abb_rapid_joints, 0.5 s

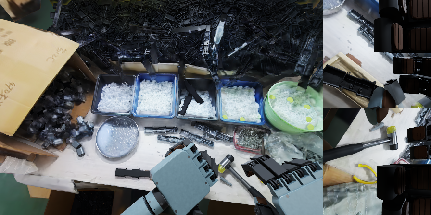R joints 103 -77 44 88 -75 -19 -96, 435 -195 110, 8 0 -100, -100 -3 -8, 47, tips -74 -71 110, -81 -126 117, -60 -143 115, -14 -82 61, 5 -92 53. L joints -100 -111 -72 56 -107 -28 -29, 469 -46 65, 27 14 -95, 84 -51 16, 14, tips -69 83 98, -71 113 107, -44 110 99, -12 83 61, 8 92 53. Camera 428 25 534, 43 4 -90, 5 -100 -2
T_ROB_R: MoveAbsJ [103.2,-76.5,43.5,88.2,-75.0,-18.8,-96.2], vmax, fine, tool0;
T_ROB_R: g_MoveTo 47.3;
T_ROB_R: Set_thumb [-73.6,-71.2,110.0];
T_ROB_R: Set_index [-80.7,-125.7,116.5];
T_ROB_R: Set_middle [-60.4,-142.8,115.2];
T_ROB_R: Set_ring [-14.2,-81.6,61.4];
T_ROB_R: Set_little [5.5,-91.7,52.8];
T_ROB_L: MoveAbsJ [-99.7,-110.6,-71.9,55.8,-107.1,-28.3,-28.7], vmax, fine, tool0;
T_ROB_L: g_MoveTo 13.7;
T_ROB_L: Set_thumb [-68.6,83.3,98.0];
T_ROB_L: Set_index [-71.3,113.1,107.3];
T_ROB_L: Set_middle [-43.7,109.5,98.8];
T_ROB_L: Set_ring [-12.1,82.7,61.3];
T_ROB_L: Set_little [8.2,92.0,53.4];

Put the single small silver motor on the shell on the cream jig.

T_ROB_R: MoveAbsJ [103.2,-76.5,43.5,88.3,-75.1,-18.8,-96.2], vmax, fine, tool0;
T_ROB_R: g_MoveTo 51.1;
T_ROB_R: Set_thumb [-73.5,-71.9,109.5];
T_ROB_R: Set_index [-80.5,-125.2,116.4];
T_ROB_R: Set_middle [-60.2,-142.4,115.1];
T_ROB_R: Set_ring [-14.2,-81.7,61.5];
T_ROB_R: Set_little [5.5,-91.8,52.9];
T_ROB_L: MoveAbsJ [-93.2,-118.0,-78.1,54.8,-112.6,-28.0,-11.1], vmax, fine, tool0;
T_ROB_L: g_MoveTo 11.2;
T_ROB_L: Set_thumb [-69.2,83.0,98.6];
T_ROB_L: Set_index [-71.3,113.0,107.2];
T_ROB_L: Set_middle [-43.6,109.0,98.4];
T_ROB_L: Set_ring [-12.1,82.5,60.9];
T_ROB_L: Set_little [8.2,91.8,52.9];
